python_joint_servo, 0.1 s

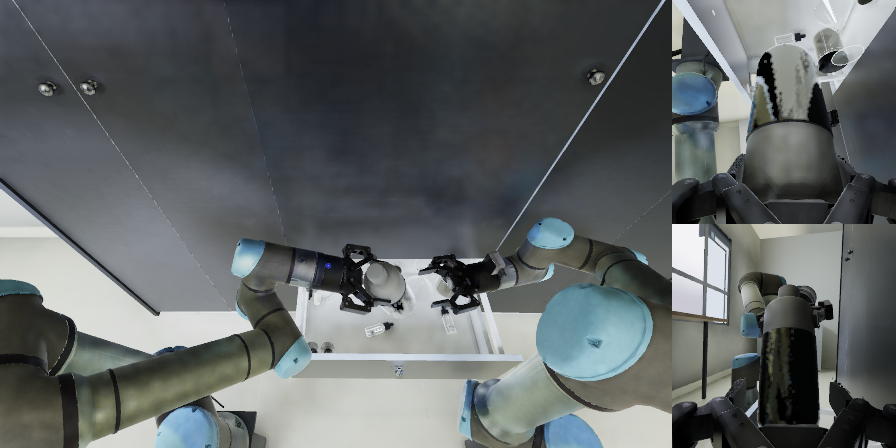R joints 67 -87 121 -29 -37 -5, 302 -133 285, -23 97 6, 97 23 2, 81. L joints 35 -99 134 -191 -122 23, 279 -31 354, 2 -93 -36, 99 -4 14, 82. Camera -50 59 977, 62 3 -78, 1 -100 -3
right.servo_j([1.176, -1.510, 2.104, -0.508, -0.638, -0.084])
right.gripper.move(0.081)
left.servo_j([0.609, -1.726, 2.343, -3.334, -2.123, 0.396])
left.gripper.move(0.082)

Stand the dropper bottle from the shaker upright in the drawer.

right.servo_j([1.186, -1.540, 2.131, -0.607, -0.633, 0.000])
right.gripper.move(0.082)
left.servo_j([0.637, -1.729, 2.348, -3.288, -2.152, 0.429])
left.gripper.move(0.043)
